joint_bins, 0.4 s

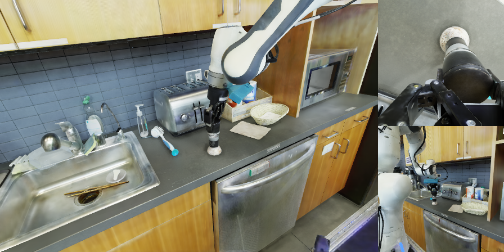R joints 16 8 9 -130 -2 150 -2, 528 254 127, 18 10 -98, -48 88 0, 54. Camera -13 612 450, 81 -38 -44, -47 -88 -10

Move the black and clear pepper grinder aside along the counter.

146 131 135 142 117 116 161 41
